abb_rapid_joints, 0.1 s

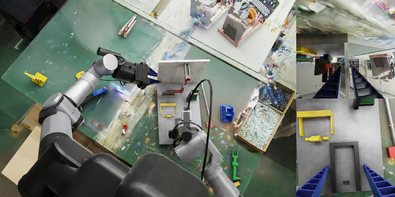R joints -38 -27 53 -106 -25 81 -54, 345 -25 41, 35 21 -91, 53 -85 1, 80. L joints -28 40 -13 -62 100 56 -9, 484 196 80, 43 -67 -61, 84 54 -1, 24. Camera 118 25 1130, 24 15 -96, 53 -85 0
T_ROB_R: MoveAbsJ [-37.9,-26.9,53.3,-106.4,-24.7,80.8,-54.3], vmax, fine, tool0;
T_ROB_R: g_MoveTo 80.2;
T_ROB_L: MoveAbsJ [-27.9,39.8,-13.2,-61.8,100.2,55.7,-9.0], vmax, fine, tool0;
T_ROB_L: g_MoveTo 24.4;

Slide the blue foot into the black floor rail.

T_ROB_R: MoveAbsJ [-37.8,-26.9,53.5,-106.5,-24.8,80.5,-54.6], vmax, fine, tool0;
T_ROB_R: g_MoveTo 81.6;
T_ROB_L: MoveAbsJ [-27.8,39.7,-13.4,-62.3,100.0,55.3,-9.4], vmax, fine, tool0;
T_ROB_L: g_MoveTo 25.6;
